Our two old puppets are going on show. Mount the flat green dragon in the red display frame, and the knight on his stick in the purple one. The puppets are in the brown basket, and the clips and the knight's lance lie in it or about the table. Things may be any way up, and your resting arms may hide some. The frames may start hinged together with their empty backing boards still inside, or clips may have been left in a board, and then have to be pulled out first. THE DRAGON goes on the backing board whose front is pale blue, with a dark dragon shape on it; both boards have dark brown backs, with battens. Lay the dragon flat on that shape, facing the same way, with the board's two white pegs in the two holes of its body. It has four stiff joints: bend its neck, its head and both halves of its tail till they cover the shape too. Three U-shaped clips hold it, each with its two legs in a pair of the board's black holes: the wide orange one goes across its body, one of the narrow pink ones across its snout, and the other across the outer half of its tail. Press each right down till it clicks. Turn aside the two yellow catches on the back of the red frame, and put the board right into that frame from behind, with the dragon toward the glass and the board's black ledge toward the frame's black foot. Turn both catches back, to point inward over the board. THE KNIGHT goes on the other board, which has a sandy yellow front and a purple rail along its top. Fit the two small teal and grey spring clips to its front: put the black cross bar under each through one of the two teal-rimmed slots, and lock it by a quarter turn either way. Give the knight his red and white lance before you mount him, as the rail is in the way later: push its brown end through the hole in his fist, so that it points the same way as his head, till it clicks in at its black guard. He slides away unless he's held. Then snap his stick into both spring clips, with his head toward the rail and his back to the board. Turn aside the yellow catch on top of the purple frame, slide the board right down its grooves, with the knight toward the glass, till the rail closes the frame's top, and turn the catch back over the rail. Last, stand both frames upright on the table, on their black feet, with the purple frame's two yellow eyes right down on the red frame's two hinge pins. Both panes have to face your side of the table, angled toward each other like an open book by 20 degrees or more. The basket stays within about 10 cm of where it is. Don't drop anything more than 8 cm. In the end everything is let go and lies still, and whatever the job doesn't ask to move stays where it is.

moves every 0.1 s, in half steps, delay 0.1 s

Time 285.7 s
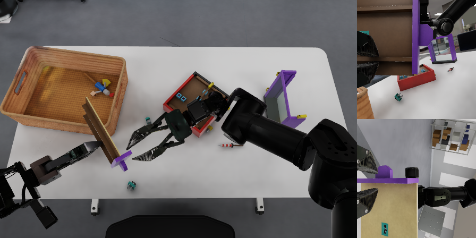C567 R468667293415515450447476582027e576626272 L448673303579519558471595509007e365594220

R489504491
R491504493
R496504496500500500474
R500504498500500500474
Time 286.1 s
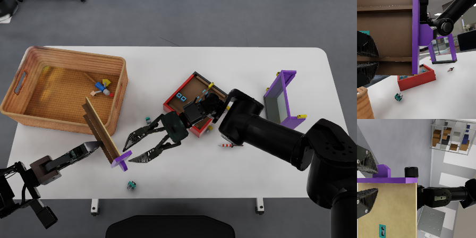C567 R466667292415515450447476582023e575626272 L448673303579519558471595509007e365594220

R500504498500500500483
R500502498500500500492
R500502498500500498492
R500502500500500498492
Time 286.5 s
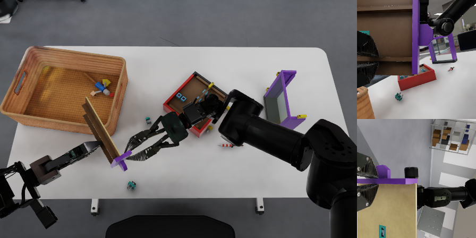C567 R466668292415515450448476582010e575626272 L447673304579519558471595509007e365594220

hold
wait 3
L500500500500500500514
L500500500500500500514
L500500500500500500512
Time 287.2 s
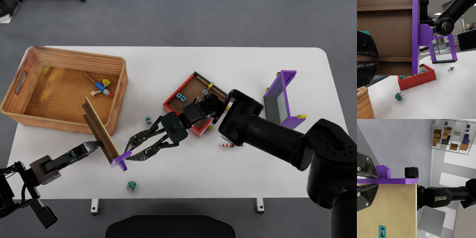C567 R466668291415516450447477582010e575626272 L447673303579519558471595509011e365594220

L500500500500500500506
R500496502
hold
hold
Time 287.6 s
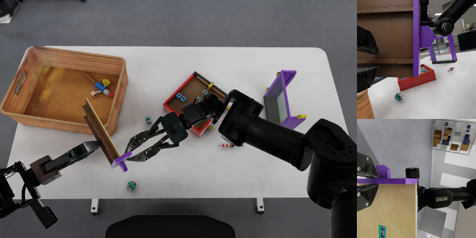C567 R466668291415516450447477582010e575626272 L448673303579519558471595509019e365593220

hold
L481496486
L462492474
L453498465
L455498465
R510506501506498497492 L474502477
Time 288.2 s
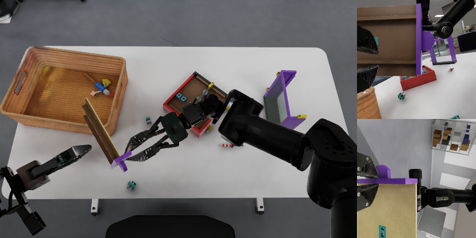C567 R466668291415516450447477582010e576626273 L441670299580518558472595510020e365586223

R520512500513496491492 L493504491
R528518501519494488492 L500504496
R528520501522492486492
R534524499526490483492
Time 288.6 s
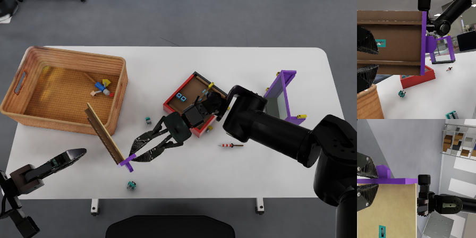C567 R470671291418526449443472577010e578622273 L439671297580518558471595509020e365583224

R540526500530490479492
R542526502530490479492
R542524500530490481492
R542526500530490481492
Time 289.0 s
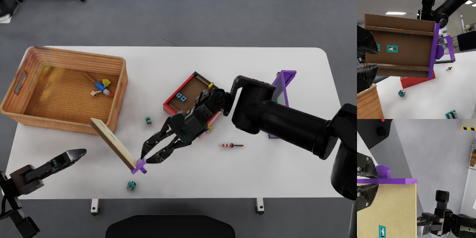C567 R477676291427548451433466566010e583614275 L439671297579519558471595509020e365583224

R542526500530490479492
R542524500532488479492
R542524498532488481492e529476491
R542526500530490481492e529482489
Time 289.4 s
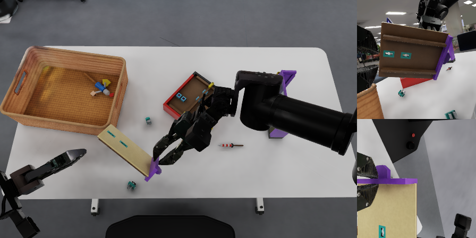C567 R486682292440569460423463552010e589607275 L439671297579519558471595509020e365583224

R538522498530490481492
R538522498530488481492
R540524498530488481492
R542526498530490479492
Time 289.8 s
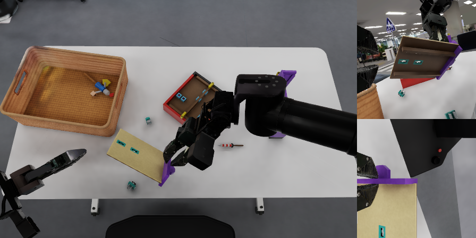C567 R495688293454585473414465537010e594602273 L439671297579519558471595509020e365583224

R541524496530488479492
R541524494530488481492
R541526496530488481492
R543528494528488479492
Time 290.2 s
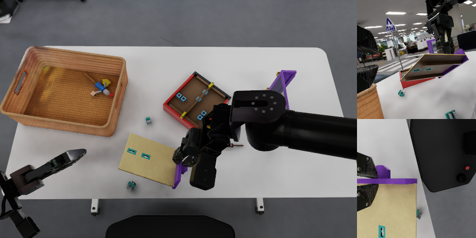C567 R504693293469595491407472523010e598599271 L439671297579519558471595509020e365583224

R541526494528488479492e513510487
R543526494530490481492e514516485
R537528490528490483492
R523520486513492487492
